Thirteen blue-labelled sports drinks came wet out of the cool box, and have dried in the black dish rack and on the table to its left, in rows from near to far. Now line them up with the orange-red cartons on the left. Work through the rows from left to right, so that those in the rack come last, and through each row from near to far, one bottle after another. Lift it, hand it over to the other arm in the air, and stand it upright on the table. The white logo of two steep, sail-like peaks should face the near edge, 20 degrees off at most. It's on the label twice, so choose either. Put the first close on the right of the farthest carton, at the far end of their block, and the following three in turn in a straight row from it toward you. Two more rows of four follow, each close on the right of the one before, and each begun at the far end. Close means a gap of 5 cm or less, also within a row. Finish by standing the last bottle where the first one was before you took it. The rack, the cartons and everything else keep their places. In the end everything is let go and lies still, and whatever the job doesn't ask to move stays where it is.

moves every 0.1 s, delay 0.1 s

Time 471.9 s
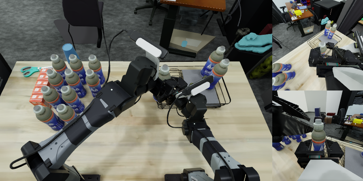C560 R530656351449507586586505550064 L530631340562547562572496431069

R502473492510500500490 L500503500
R501476493509500500490 L499504500
R501483495506500500490 L499503500
R501494498
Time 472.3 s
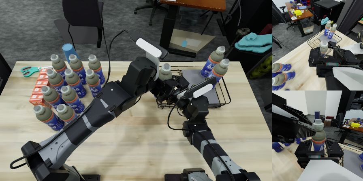C560 R531650350450500586586502550064 L530632340562548562572496431069

hold
R501503500
R501502500
hold
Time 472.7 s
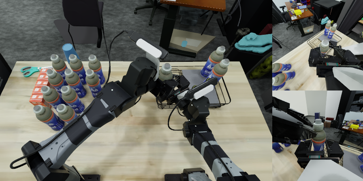C560 R531649350450499586586501550064 L530632340562548562572496431069

hold
L505499510
L511499519500499498500
L514498523
L513495522
L508488515501500497500
L503484510502500496500
